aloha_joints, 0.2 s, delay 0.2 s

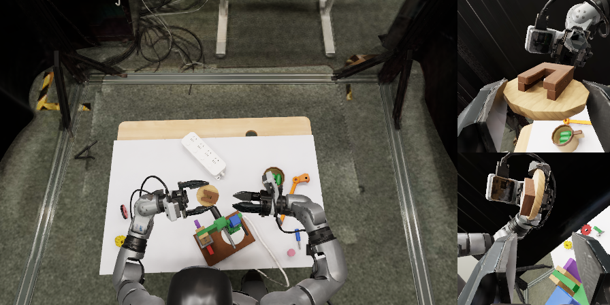R joints -41 -56 23 9 86 42 60, 282 -64 328, 10 99 5, 72 -4 -69, 45. L joints -38 37 -17 8 -31 -25 -59, 294 14 348, 11 -98 16, -82 -18 -55, 60. Camera 65 -42 1196, 38 0 -92, -3 -100 -1
[-0.655, 0.652, -0.291, 0.143, -0.545, -0.436, -1.032, 0.75, -0.712, -0.974, 0.409, 0.155, 1.501, 0.724, 1.040, 0.56]

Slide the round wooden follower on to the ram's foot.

[-0.655, 0.652, -0.292, 0.143, -0.545, -0.437, -1.030, 0.23, -0.757, -0.925, 0.411, 0.270, 1.621, 0.890, 1.061, 0.57]
